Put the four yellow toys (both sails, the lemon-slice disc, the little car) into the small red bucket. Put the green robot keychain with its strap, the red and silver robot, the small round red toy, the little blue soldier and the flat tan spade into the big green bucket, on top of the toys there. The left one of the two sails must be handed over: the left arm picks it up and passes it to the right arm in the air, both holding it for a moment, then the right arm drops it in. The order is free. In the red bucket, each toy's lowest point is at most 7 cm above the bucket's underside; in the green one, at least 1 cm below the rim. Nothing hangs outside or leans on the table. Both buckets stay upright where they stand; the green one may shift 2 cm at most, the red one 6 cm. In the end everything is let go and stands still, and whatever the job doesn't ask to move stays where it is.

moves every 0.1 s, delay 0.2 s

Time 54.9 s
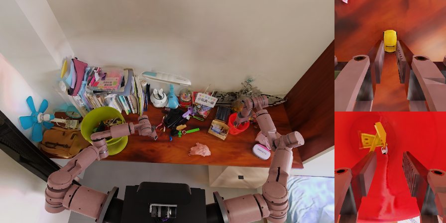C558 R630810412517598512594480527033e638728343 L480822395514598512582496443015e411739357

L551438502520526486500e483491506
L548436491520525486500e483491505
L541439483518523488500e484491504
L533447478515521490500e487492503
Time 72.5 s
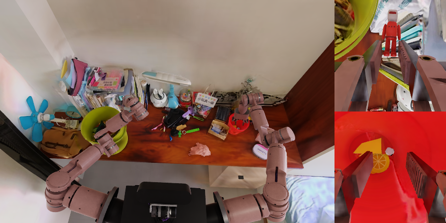C558 R630810416523597507594480473042e627725348 L431759424464579549511452587021e419732357

hold
L497499496e496499502
L488496486499498502500e485496506
L476492475497498506500e475491509
L465491469496498510500e468489510
L463492470497499512500e470489508
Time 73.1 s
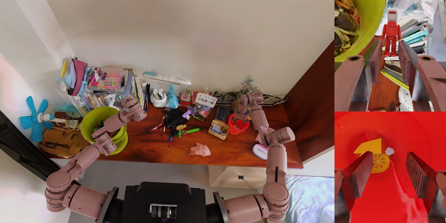C558 R630810416523597507594480473042e627725348 L427758419461579547511454588021e415731358

L473494480498500509500e479493505
L488498493499500504500e492497502
L497500499
hold
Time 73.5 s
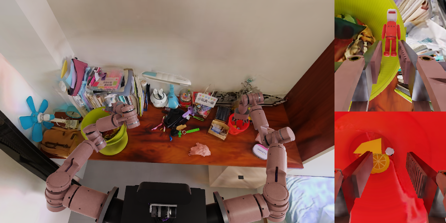C558 R630810416523597507594480473042e627725348 L415755410450575543515458590020e405728361

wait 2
L498503499498499500500e499499500
L492513497493498500500e495498501
L484525494487496500500e489498501
L478534489482494499500e485497501
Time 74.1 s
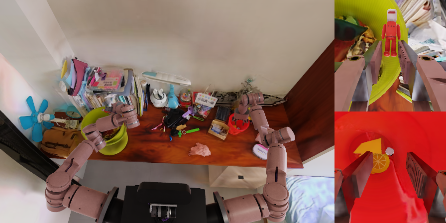C558 R630810416523597507594480473042e627725348 L413757409449576541515461591020e404727362

L475539482478492496500e482496501
L475542474476489493500e479495501
L479540469476487490500e478495500
L485535467477486487500e479495499
